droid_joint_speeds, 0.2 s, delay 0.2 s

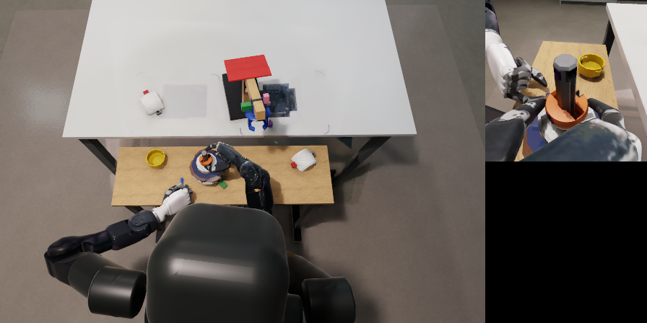R joints -25 16 3 9 -49 14 44, 433 106 43, -14 86 -49, 99 16 1, 46, tips -1 83 170, 6 146 175, -6 102 117, -26 105 118, -44 107 116. L joints -16 50 -67 -5 125 17 -2, 366 202 -67, 86 6 -50, 8 -100 1, 28, tips -6 79 181, -5 131 185, 9 98 122, 27 101 123, 45 104 119. Camera 12 -37 1085, 37 1 -93, 4 -100 0

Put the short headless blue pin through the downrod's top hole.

[0.00, 0.00, 0.00, 0.00, 0.00, 0.00, 0.00, 0.60, 0.000, 0.000, 0.000, 0.000, 0.000, 0.000, 0.000, 0.000, 0.000, 0.000, 0.000, 0.000, 0.000, 0.000, 0.000, 0.00, -0.03, 0.02, 0.07, -0.01, 0.01, 0.05, 0.72, 0.000, 0.000, 0.000, 0.000, 0.000, 0.000, 0.000, 0.000, 0.000, 0.000, 0.000, 0.000, 0.000, 0.000, 0.000]
